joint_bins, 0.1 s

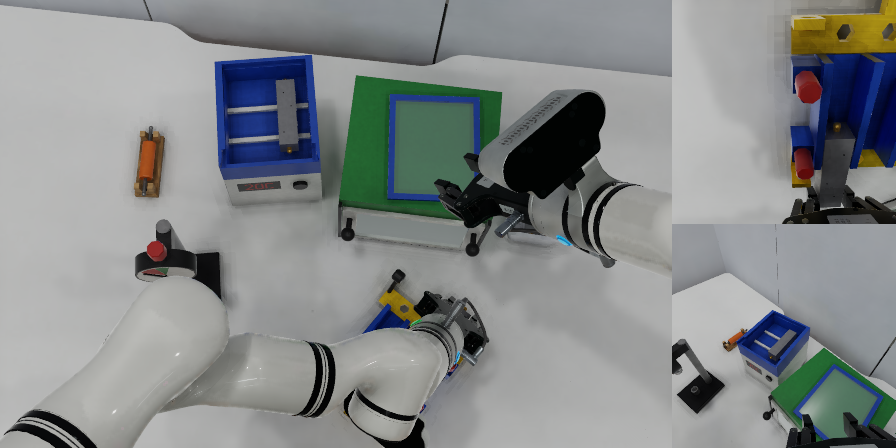R joints 64 53 -149 -103 84 31 16, 426 -82 271, 42 49 -76, 76 -65 0, 33. L joints -80 -127 163 53 -36 -46 105, 348 -118 31, 43 -27 -86, 54 84 0, 27. Camera 115 3 1025, 31 4 -95, 12 -99 0

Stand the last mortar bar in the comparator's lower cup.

128 128 128 128 128 128 128 140 131 128 123 129 131 126 132 105
